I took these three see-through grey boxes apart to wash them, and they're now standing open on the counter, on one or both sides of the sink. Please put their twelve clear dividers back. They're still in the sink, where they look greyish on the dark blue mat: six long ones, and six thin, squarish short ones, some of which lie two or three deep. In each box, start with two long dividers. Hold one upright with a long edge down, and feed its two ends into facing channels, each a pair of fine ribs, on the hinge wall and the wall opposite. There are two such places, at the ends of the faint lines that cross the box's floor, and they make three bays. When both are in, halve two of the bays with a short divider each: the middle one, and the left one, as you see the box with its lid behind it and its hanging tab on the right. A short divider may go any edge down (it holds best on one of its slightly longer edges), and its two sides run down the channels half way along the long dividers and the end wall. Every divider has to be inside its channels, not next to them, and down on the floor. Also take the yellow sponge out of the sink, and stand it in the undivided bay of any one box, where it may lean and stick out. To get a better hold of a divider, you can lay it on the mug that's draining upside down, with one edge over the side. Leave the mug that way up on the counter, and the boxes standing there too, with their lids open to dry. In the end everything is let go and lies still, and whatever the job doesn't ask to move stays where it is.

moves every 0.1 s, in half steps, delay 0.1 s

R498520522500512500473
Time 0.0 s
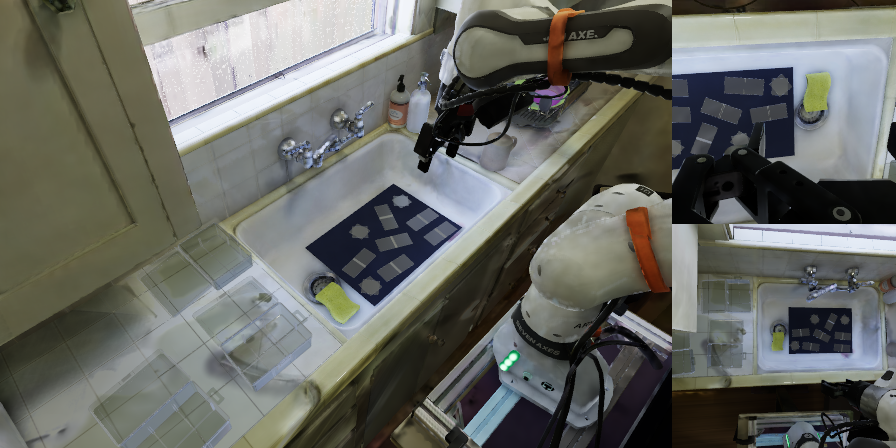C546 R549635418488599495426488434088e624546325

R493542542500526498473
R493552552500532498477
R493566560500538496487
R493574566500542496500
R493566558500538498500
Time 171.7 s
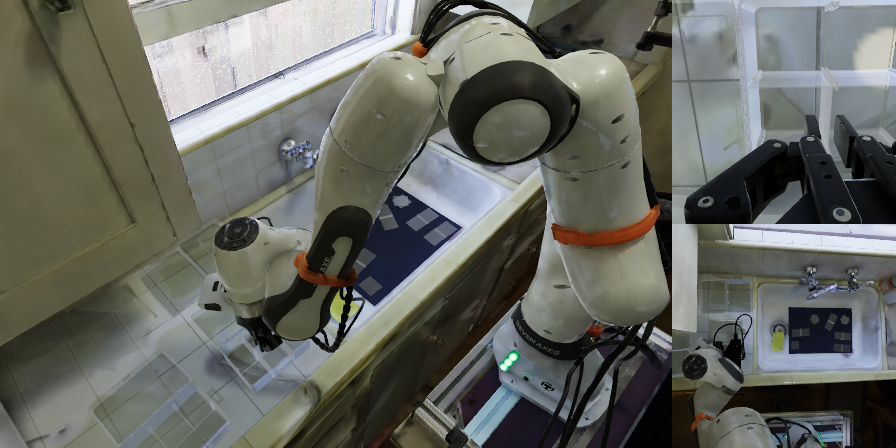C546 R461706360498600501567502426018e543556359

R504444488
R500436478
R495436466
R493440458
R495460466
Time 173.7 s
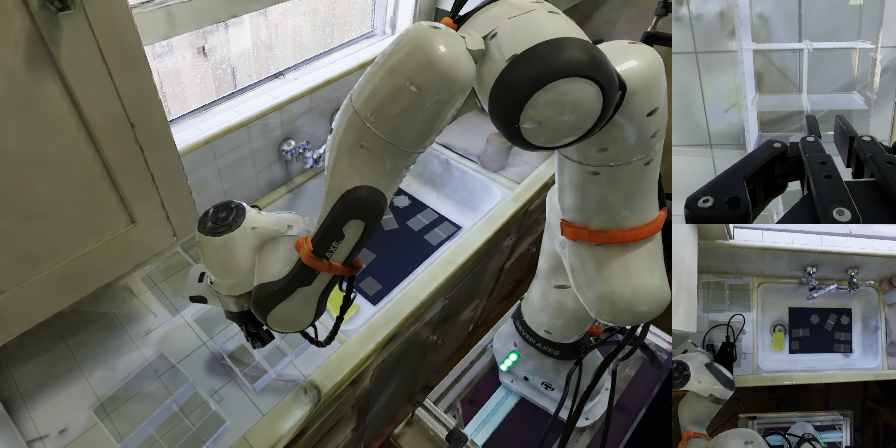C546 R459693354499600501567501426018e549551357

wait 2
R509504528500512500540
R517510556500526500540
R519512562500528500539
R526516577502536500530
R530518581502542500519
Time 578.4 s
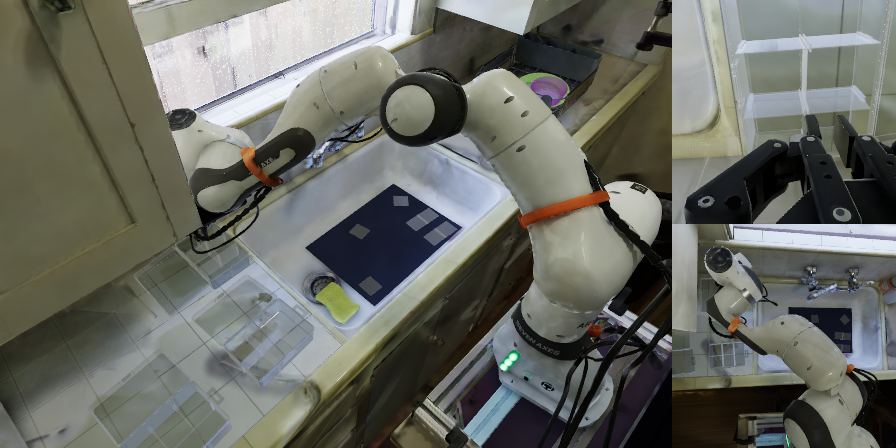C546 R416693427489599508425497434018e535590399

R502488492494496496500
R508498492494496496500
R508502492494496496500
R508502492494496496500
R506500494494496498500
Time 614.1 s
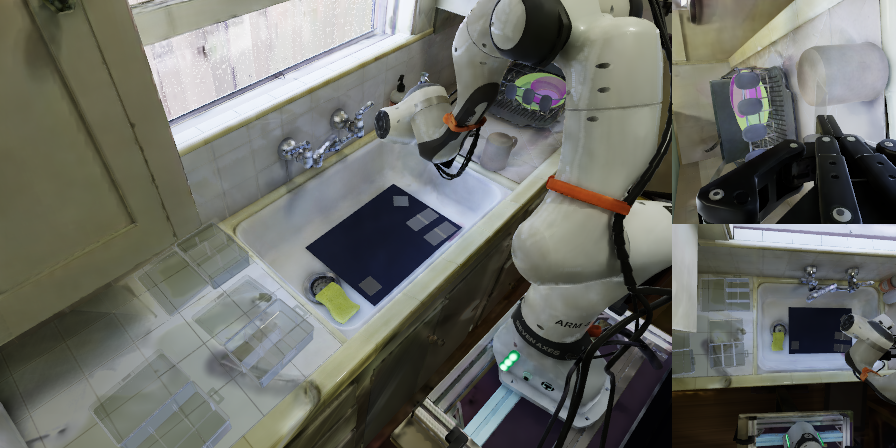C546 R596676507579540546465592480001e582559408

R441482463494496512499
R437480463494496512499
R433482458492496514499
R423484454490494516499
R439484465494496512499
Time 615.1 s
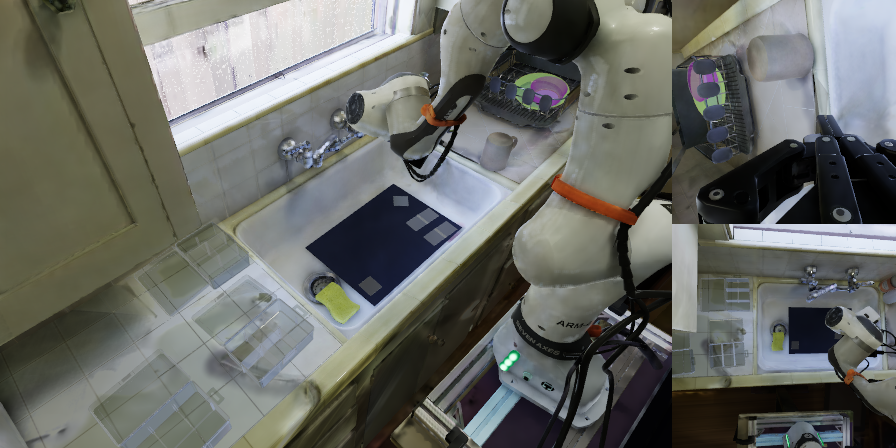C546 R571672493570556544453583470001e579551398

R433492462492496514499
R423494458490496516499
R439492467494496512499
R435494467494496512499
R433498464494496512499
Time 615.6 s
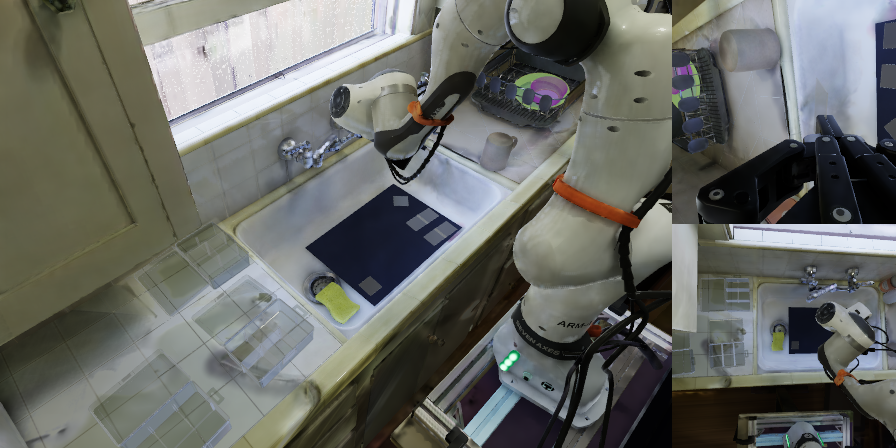C546 R559672485565563542447577465001e578549394

R423500458492496514499
R439500469494496512499
R435498469494496512499
R431500466492496514499
R421502462490496516499
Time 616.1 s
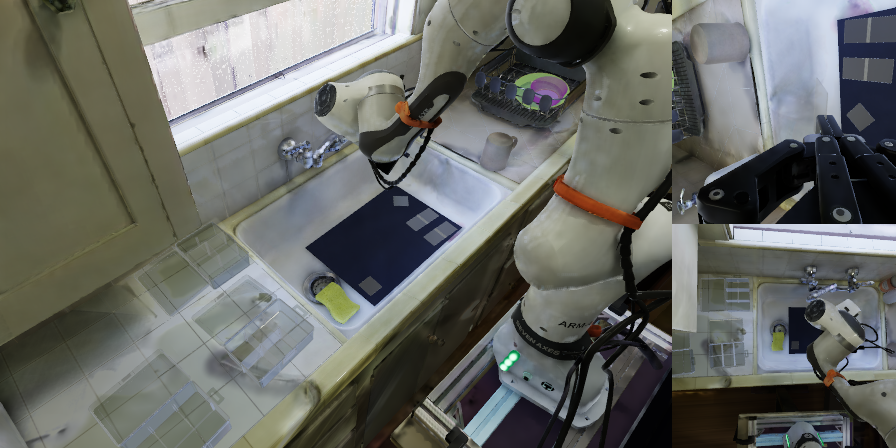C546 R545673477558570540443571459001e576548391

R435500473494498512499
R429500472494498512499
R425500472492498514499
R413504468490496516499
R428502478492498512499
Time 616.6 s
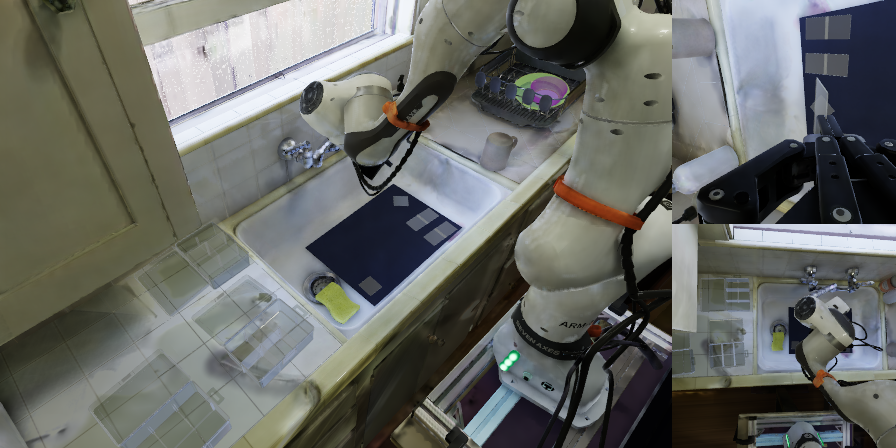C546 R534674470553576538439565455001e575548390

R424504478494498512499
R421506474492498514499
R411510470490498516499
R424510478492498512499
R420512478490498512499
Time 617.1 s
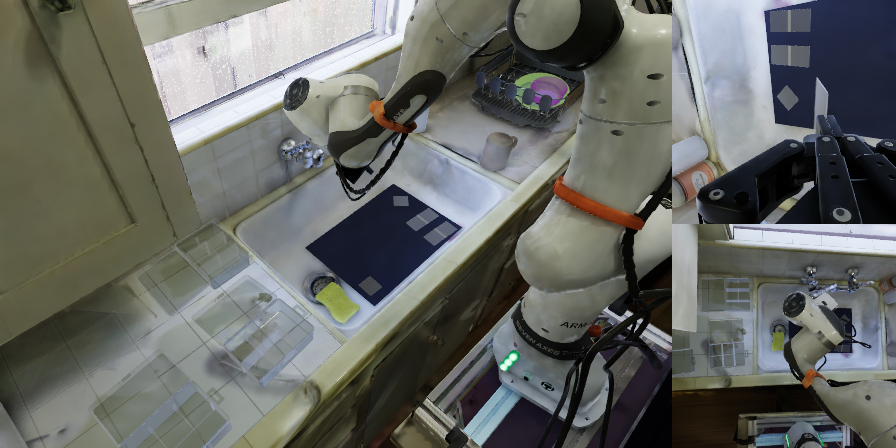C546 R520673461545582535435557450001e572548389

R417516474490498512499
R407518470488498516499
R420516478490500512499
R419516476490500512499
R415516474488498514499
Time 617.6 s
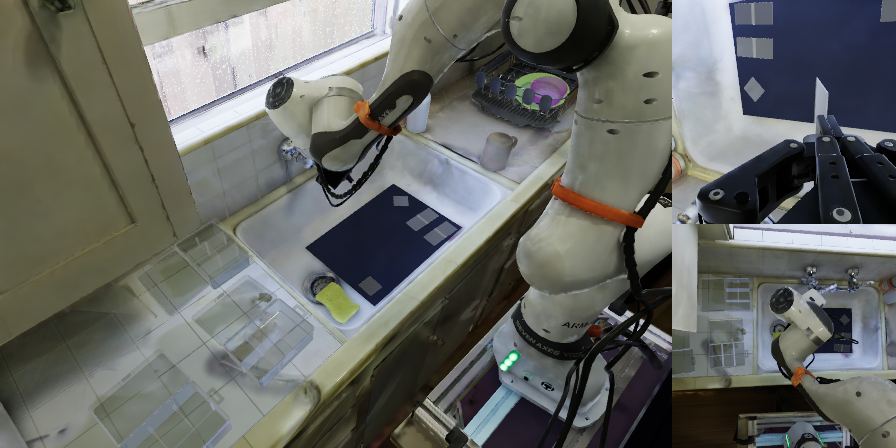C546 R507675455539586532433550446001e570549390

R405516470488498514499
R420514478490498512499
R419514476490500512499
R415516474488500514499
R405518468486500516499
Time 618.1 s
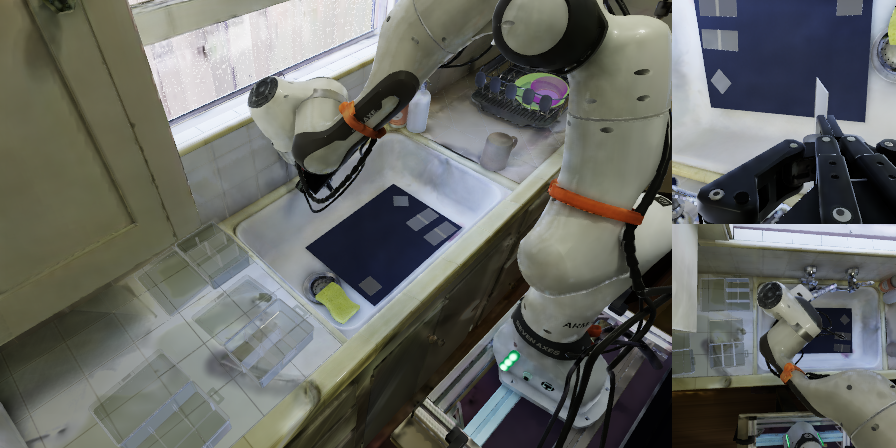C546 R496676448533590528431543442001e567551391

R419516476488500512499
R417516474488500512499
R413516472488498512499
R403516468486498514499
R419516476488500512499
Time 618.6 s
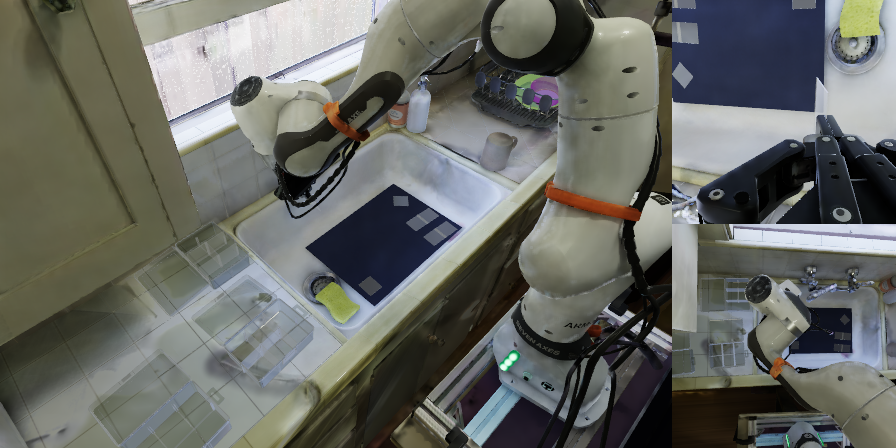C546 R482677441526594523429534438001e564554393

R417516474488500512499
R413518474488500512499
R403518468486500514499
R419516476488500512499
R415518474488500512499
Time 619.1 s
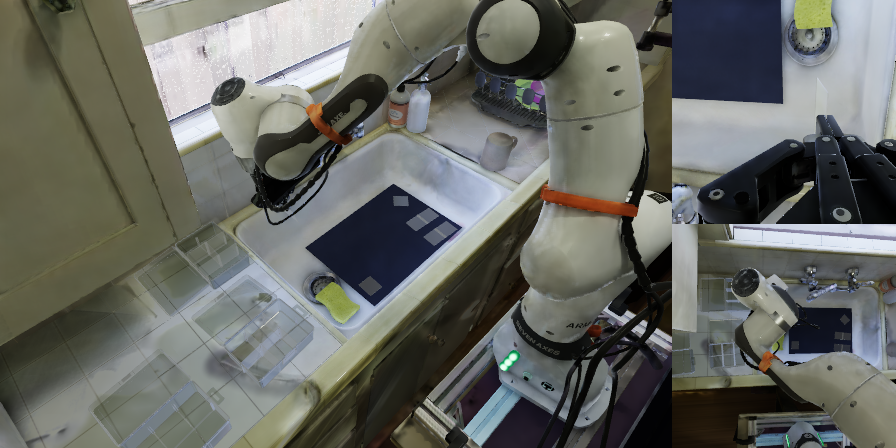C546 R468679433518597517429525435001e559559396

R413518472488500512499
R403518466486500514499
R419518474488500512499
R417518474488500512499
R413518472486500512499
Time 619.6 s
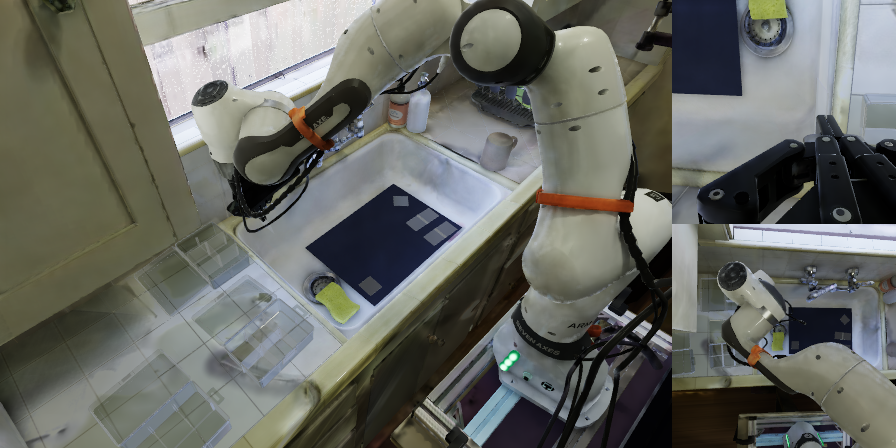C546 R455680426511599512429516432001e554564398

R403520468486500512499
R419518474488500510499
R415522474488500510499
R415526474486500510499
R415526474486500512499
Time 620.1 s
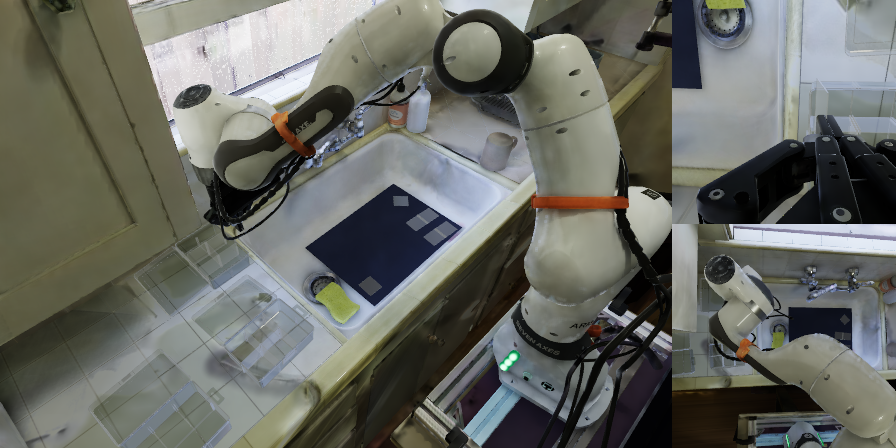C546 R443681419505600506429508430001e549569399

R421532476486500510499
R430534482488502508499
R442534489490502508499
R450532493492502506499
R464526499494502504499
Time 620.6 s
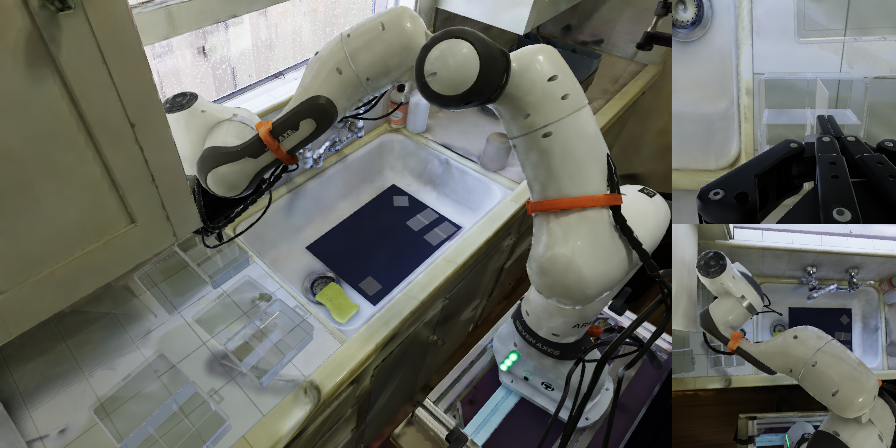C546 R433684413500600500430500428001e544575400

R472526503
R476526505
R478530506
R478532507
R478534507498502502499
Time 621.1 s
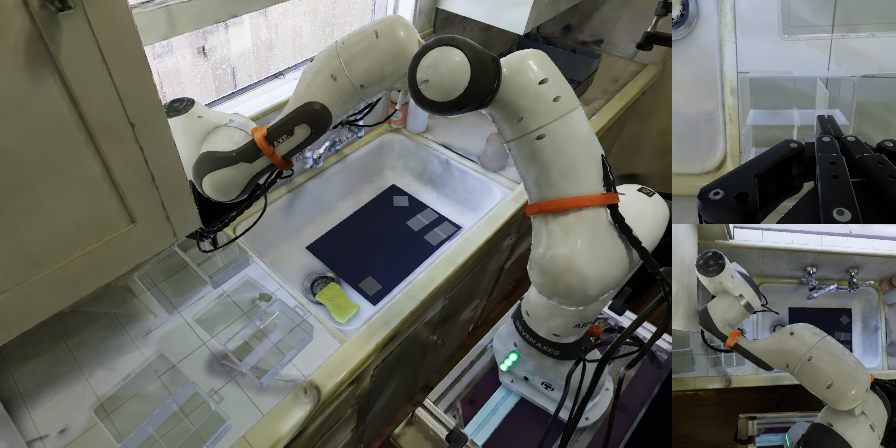C546 R430687412499600498430498428001e542579400

R480532510
R482528514
R486522516
R486518516
R488516516
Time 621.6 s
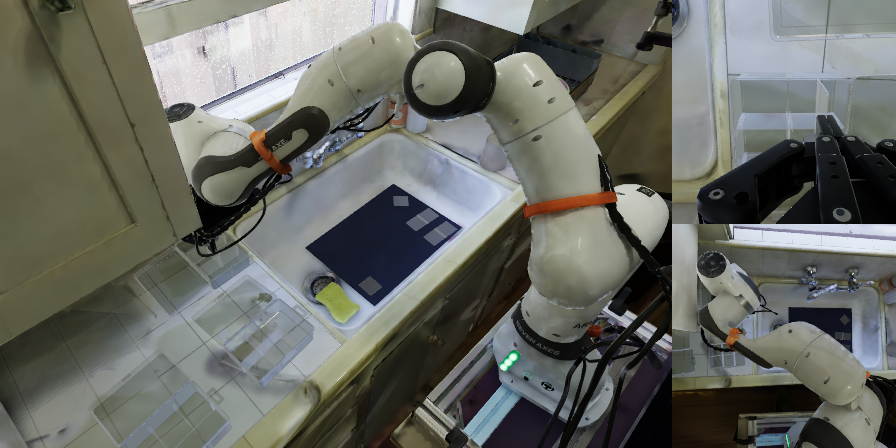C546 R429689411498600497431497428001e541581401

R488516516
R490514514
R492512512
R496506506
R498502504
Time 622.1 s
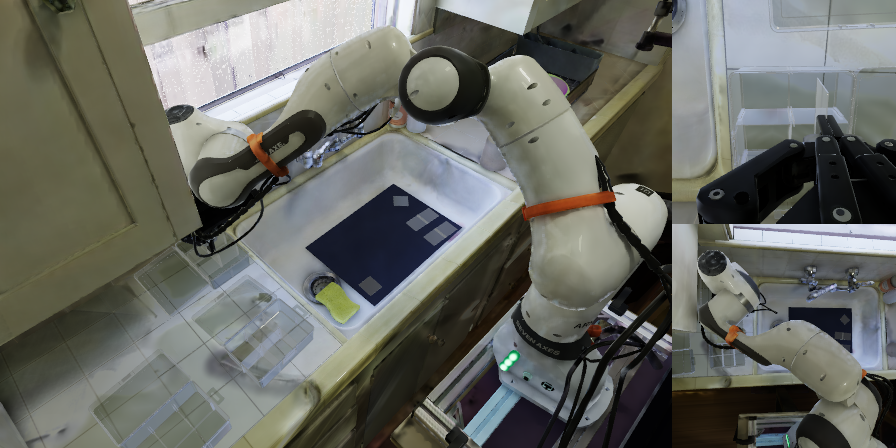C546 R427691413498600497430497429001e540582401

hold
R502496502
R504498500
R504498500
R504498498
R504498498
R504498498
R504498498
R504498498
R504498498
R504498498
R504498498
R504498498
R504498498
R504498498
R504498498
R510498504500484500499
R514498508500468500499
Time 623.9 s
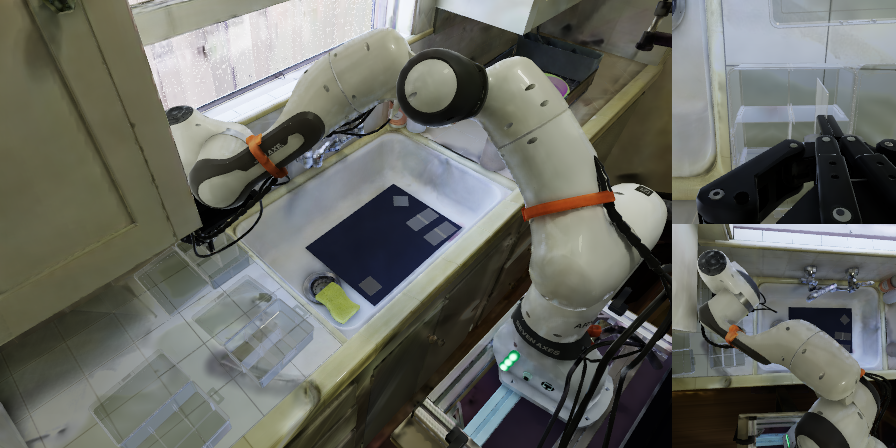C546 R427691413498600498431497428001e540583401

R520498512500456498499
R524498517500450498499
R526498519500446498499
R526498517500444498499
R526498517500444498499
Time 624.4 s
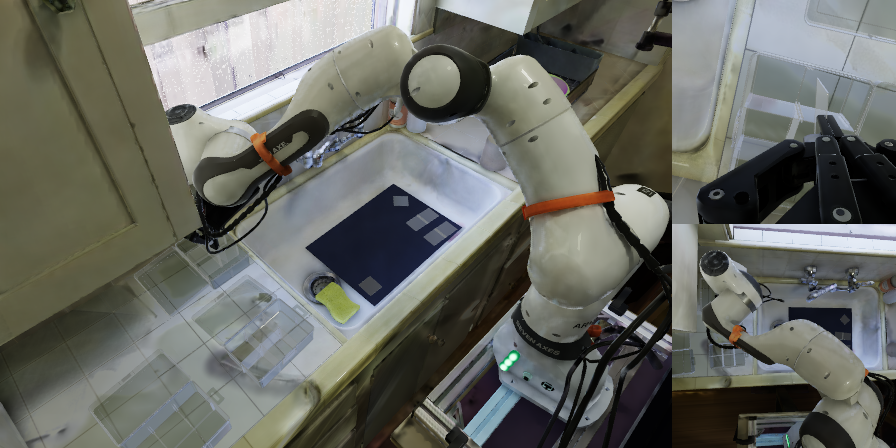C546 R430691415499600499456499410001e542582402

R526498515500444498499
R524498515500444498499
R524498515500444498499
R524498515500444498499
R524498515500444498499
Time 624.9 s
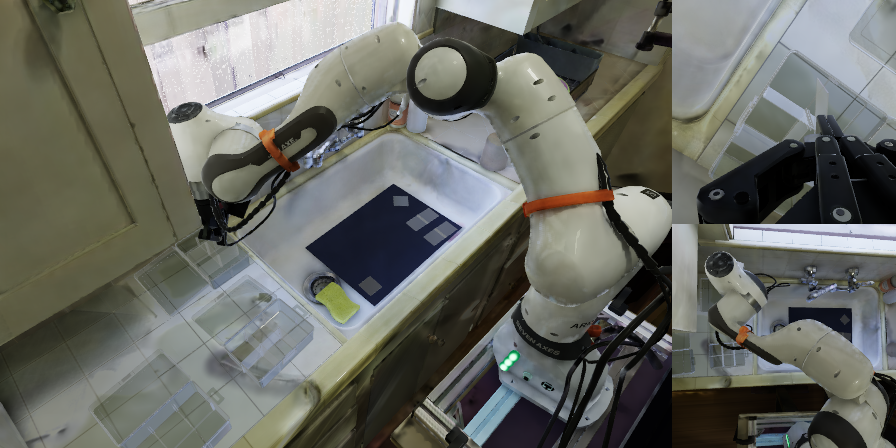C546 R433691418501600500486500401001e544582405

R520502512498454500499
R516506510498464500499
R510508508498478500499
R504508504498488500499
R500506502498494502499
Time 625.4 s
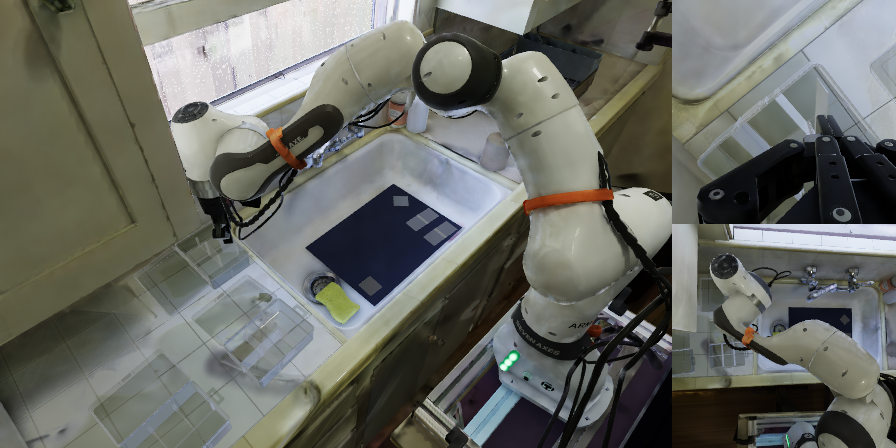C546 R436692419502600501510501400001e546582406

R498508502
R496510502
R496514504
R494516504
R494520504
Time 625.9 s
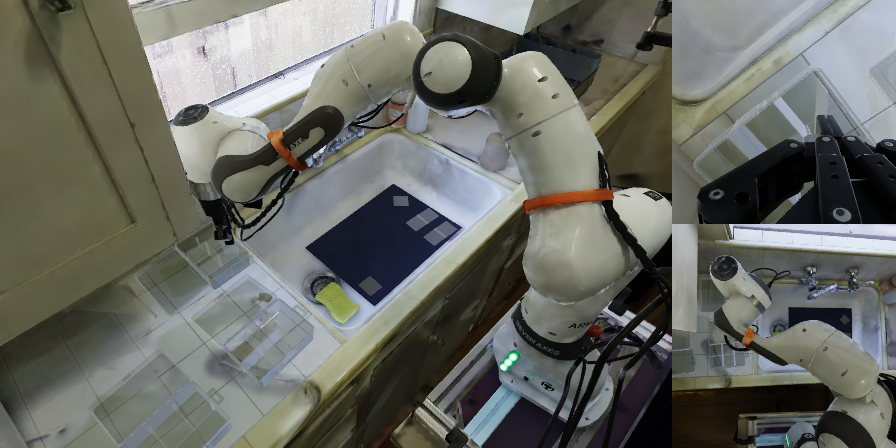C546 R437693419502600501512501401001e546582407

R492524506
R492528506
R490532506
R488534506
R486534506
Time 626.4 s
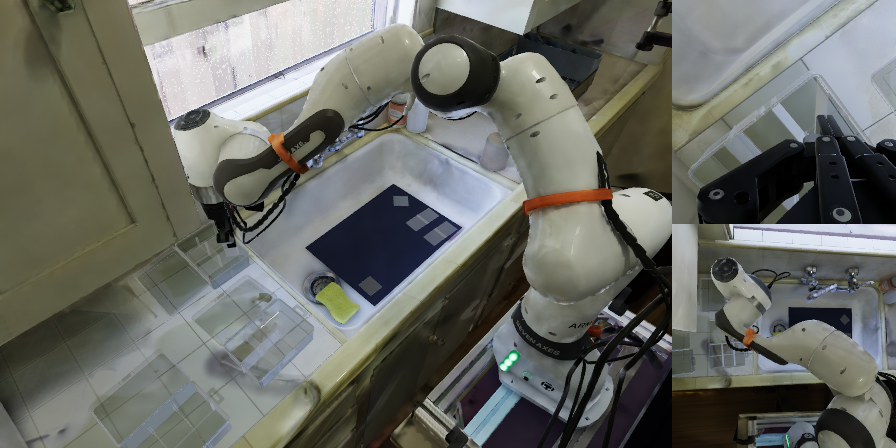C546 R438695419503600501512501401001e546583407

R486534506
R484534506
R484532506
R480528508
R476522509
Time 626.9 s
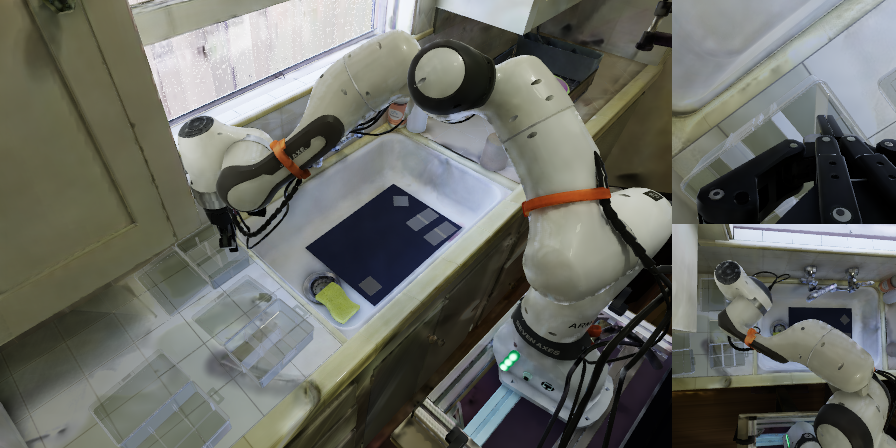C546 R438700419503600500513500401001e545585408

R472516513
R468514517
R466512519
R466512519
R468514517
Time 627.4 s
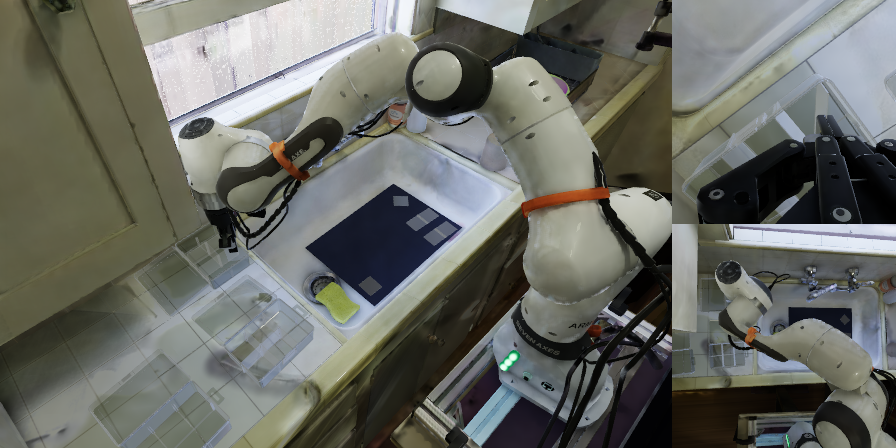C546 R437701420502600500512500401001e545586408

R470514515
R474514513
R478512511
R484510508
R488508506
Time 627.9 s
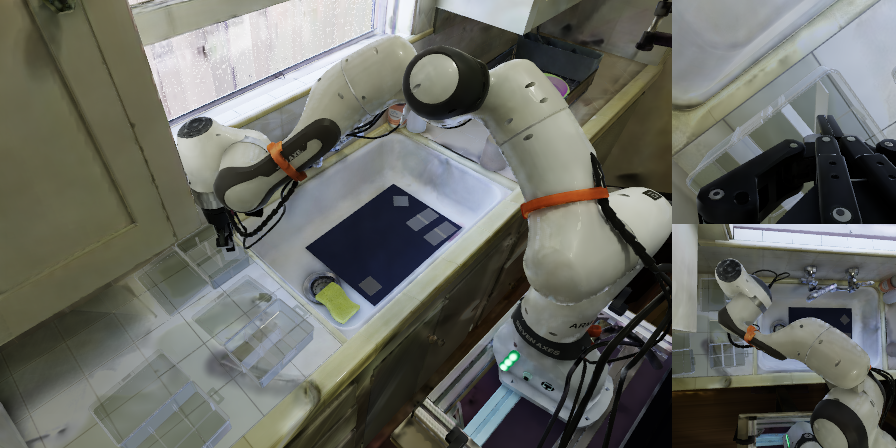C546 R436701421502600500512500401001e544587408

R494504498
R502500492
R502488492
R504476492
R502462494
R504450496
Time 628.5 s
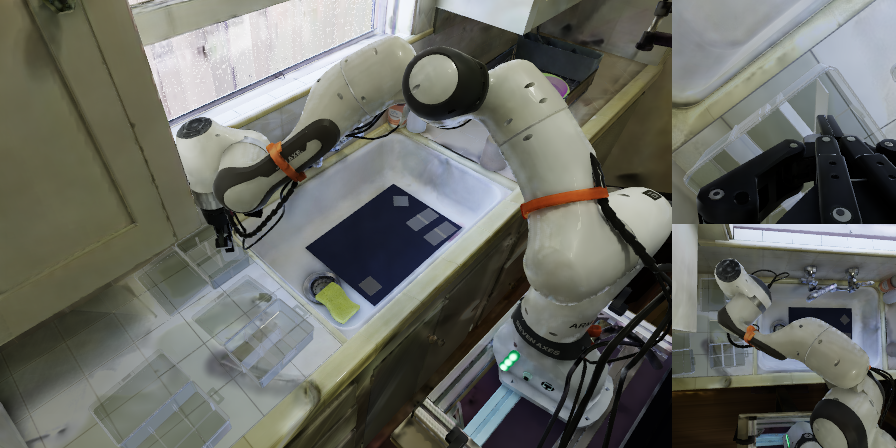C546 R435700420501600500512500401001e544587408

R508444496
R514444496498504498499
R514458492496520498499
R512472488496534498499
R508484486496548498499
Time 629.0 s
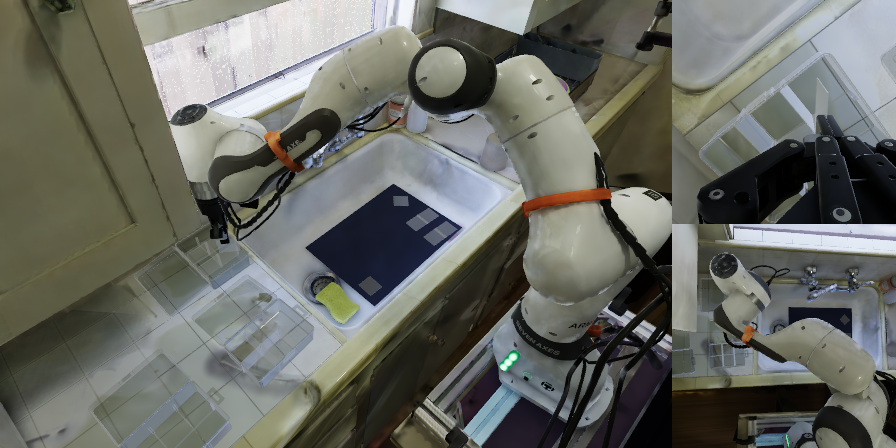C546 R434692420500600501508501400001e545584407

R506492484496556498499
R502494484498560498499
R500494486498560498499
R496492488500562498499
R492492490500562500499
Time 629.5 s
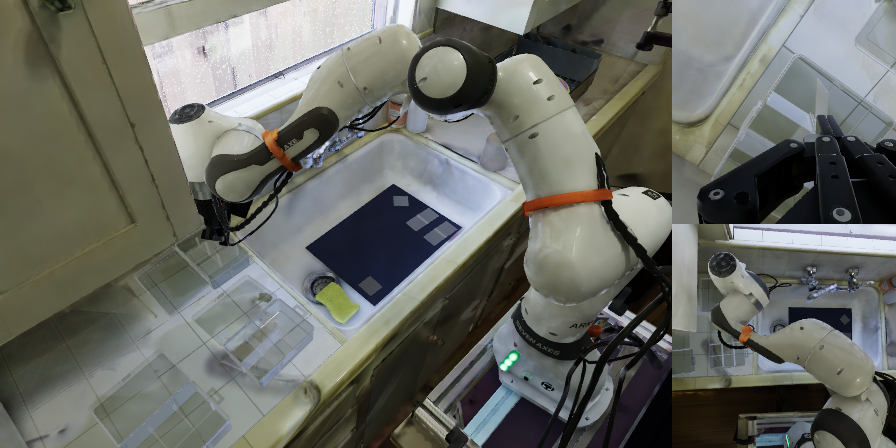C546 R434692418501600499479500402001e544583406

R490490492500562500499
R486492492500562502499
R484492494500562502499
R484494494500562502499
R486496494500550502499
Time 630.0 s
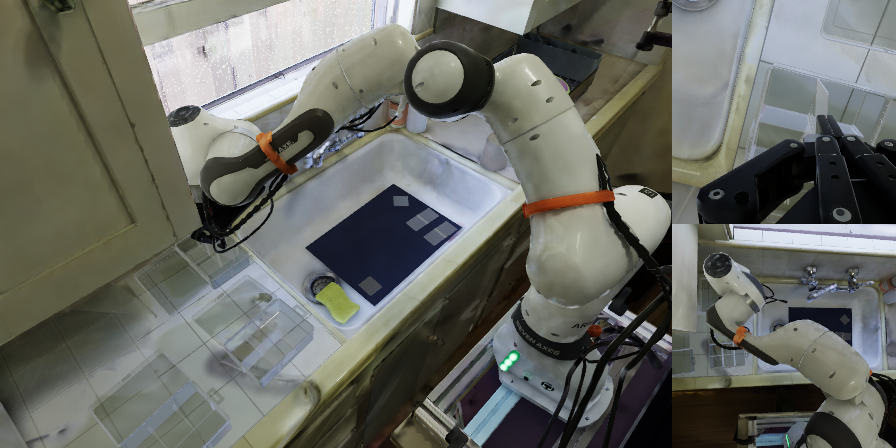C546 R433692416502600500444501417001e542582403

R488498496500538502499
R490502498500524502499
R492504500498516502499
R494502502498512502499
R494500502498510502499
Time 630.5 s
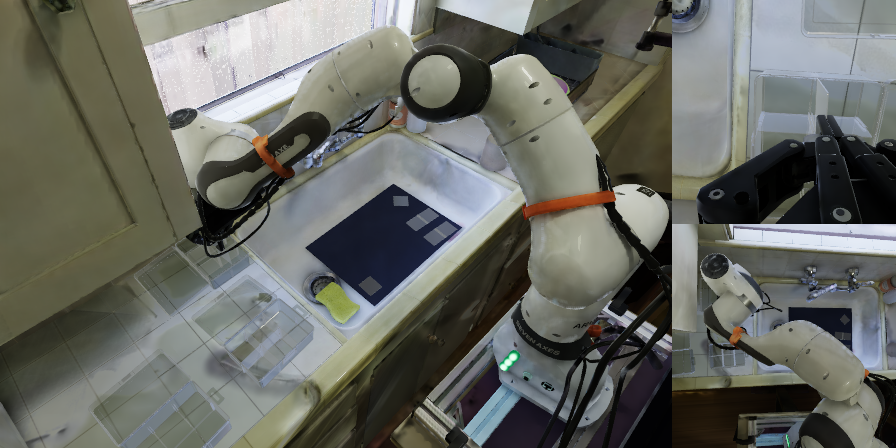C546 R432693415502600500434501425001e541582402

R492500500498510502499
R492498498498508502499
R492498498498508504499
R492498498498506502499
R496498500
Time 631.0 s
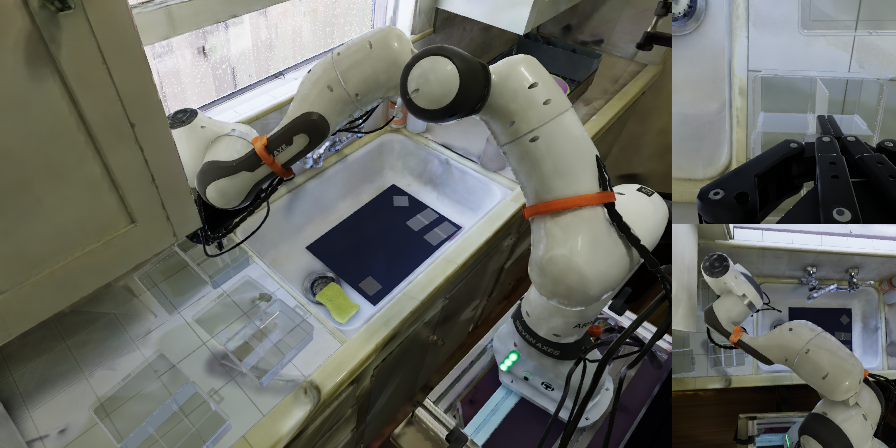C546 R431693415501600499432500427001e541582401

hold
hold
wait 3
R502494500
R502488500
R504486500500494500499
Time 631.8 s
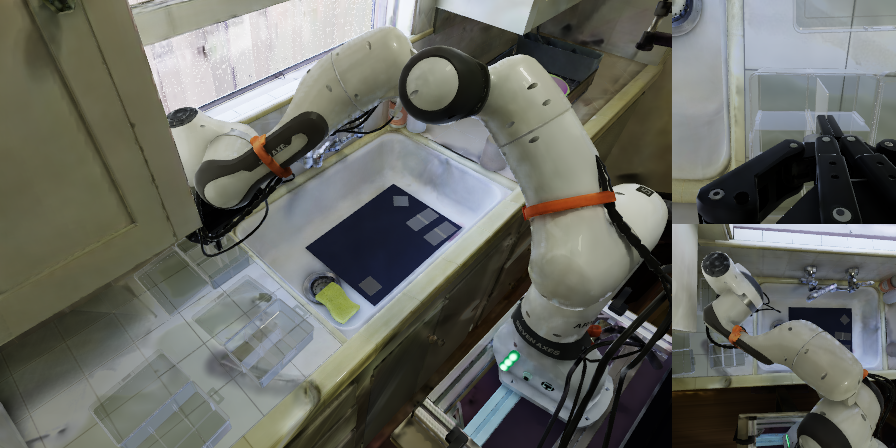C546 R431693415501600499431500428001e541582401

R506486502500486500499
R512490502500470500499
R516494504500456498499
R520498504500446498499
R524500507500442498499
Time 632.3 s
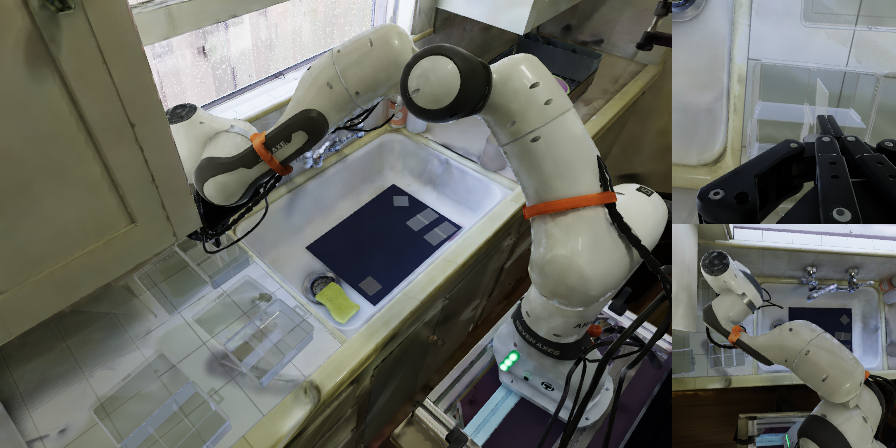C546 R430691416500600500442500419001e541581401

R526500509500440498499
R528502509500438498499
R528502509500438498499
R528502507500438498499
R526502507498438498499
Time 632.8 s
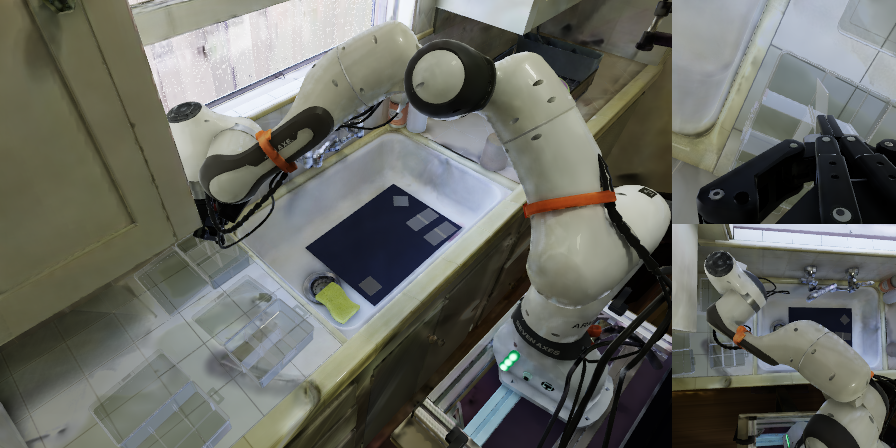C546 R433691418500600500472500404001e543581403

R524502507498438498499
R522504506500442498499
R520504506500444498499
R516508502498460498499
R512510500498472500499
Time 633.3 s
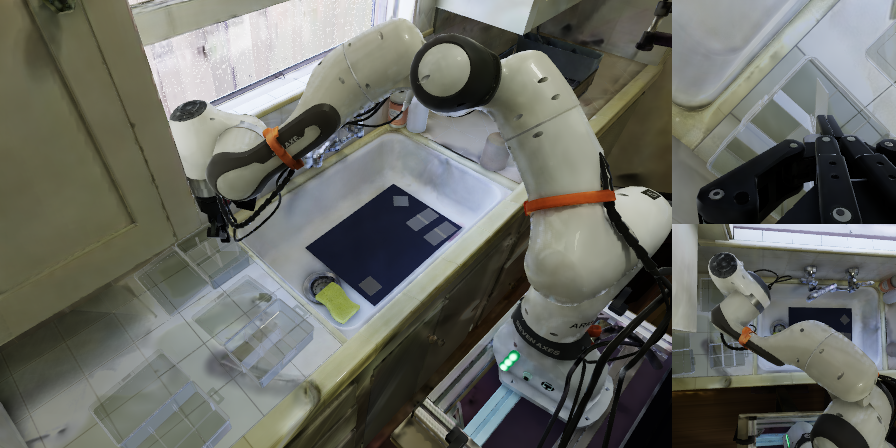C546 R435691419501600501502501400001e545581405

R508512498498482500499
R506514498498488500499
R504516498498490500499
R502518498498492502499
R502520500498492502499
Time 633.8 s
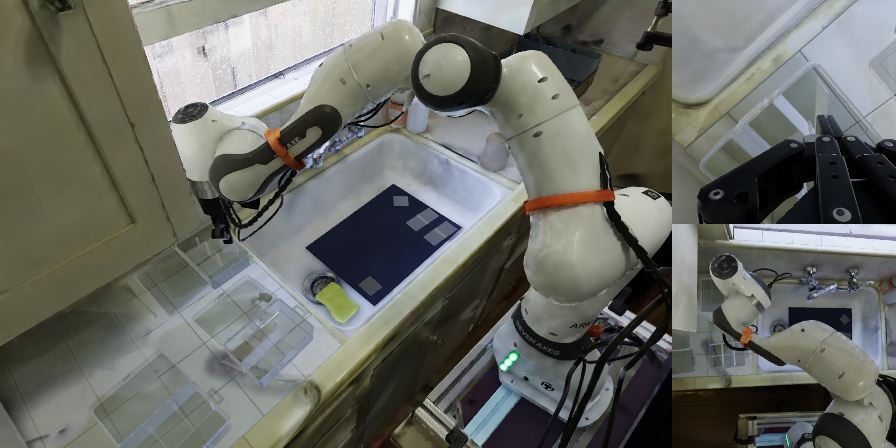C546 R436692419502600501506501400001e545581405

R500520500498492502499
R500522502498492502499
R498524502498492502499
R496526504500492504499
R496528504500492504499
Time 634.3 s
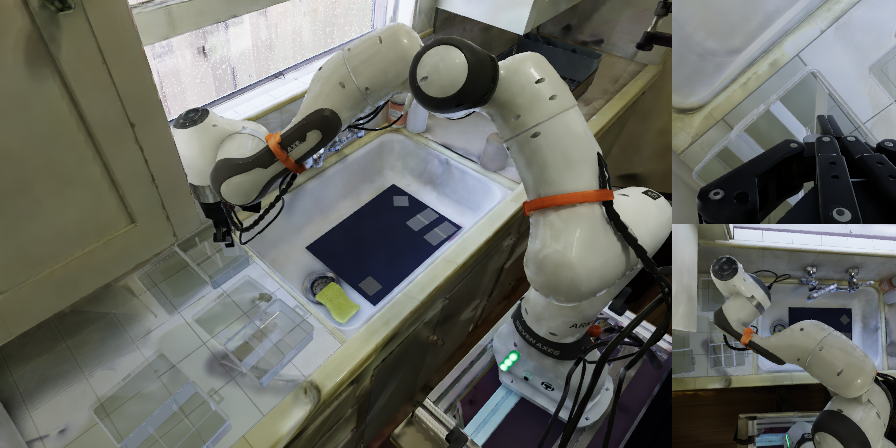C546 R437695419503600500507500400001e545582406

R494530506500494504499
R494532506500494504499
R492532506500494504499
R490532504500494504499
R488526506500494504499
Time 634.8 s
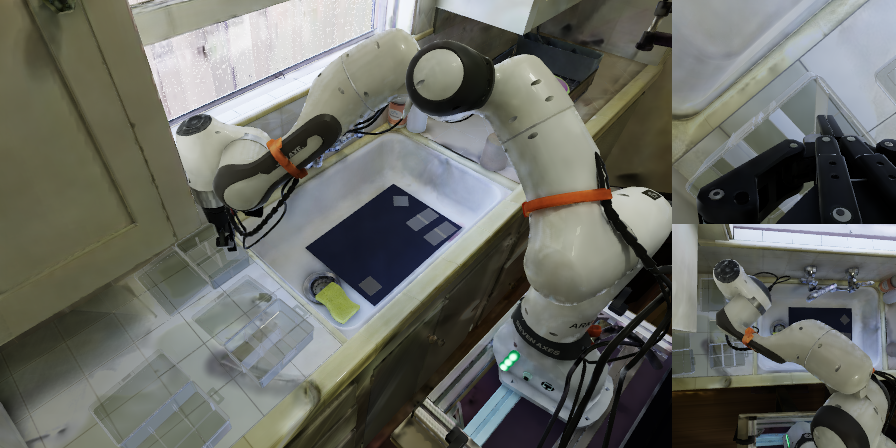C546 R438699419503600500507500400001e544584407

R486522508500494504499
R482516510500494506499
R478512511502494506499
R478510513502494506499
R476510515502494504499
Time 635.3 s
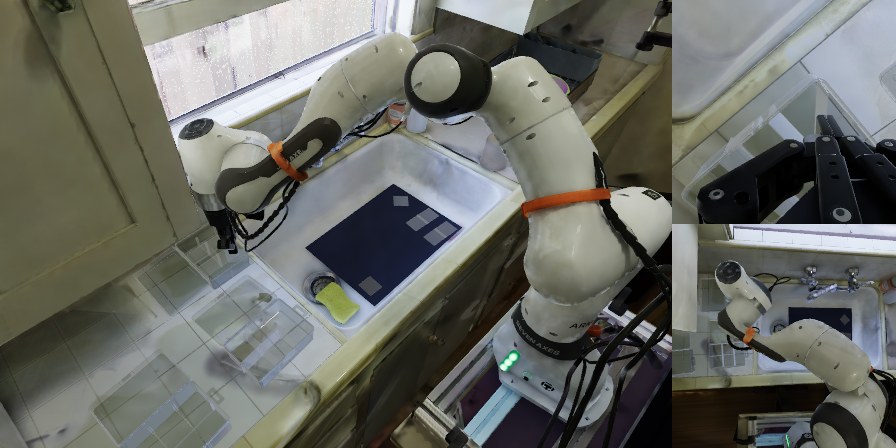C546 R438701419503600500507499400001e544586407

R476510515502494504499
R476512515500494504499
R480512512500494502499
R484512510500492502499
R488512508500492502499
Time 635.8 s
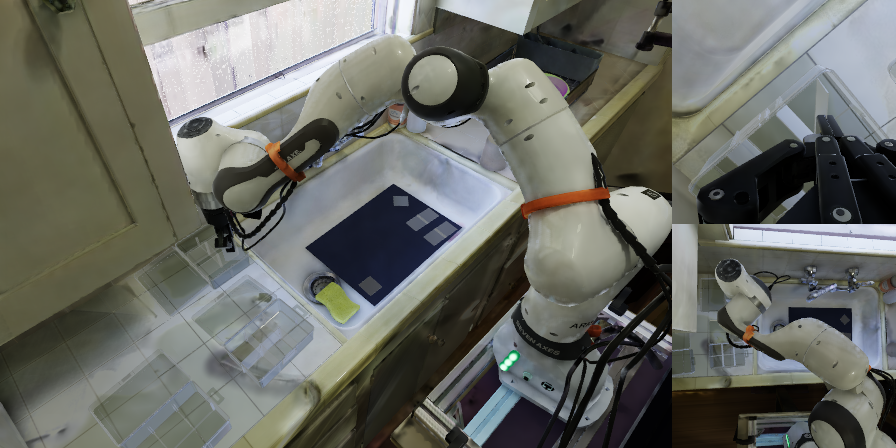C546 R435701420502600500506500400001e543587407

R490510508500492502499
R490508508500492502499
R490508506
R492506502
R494502498
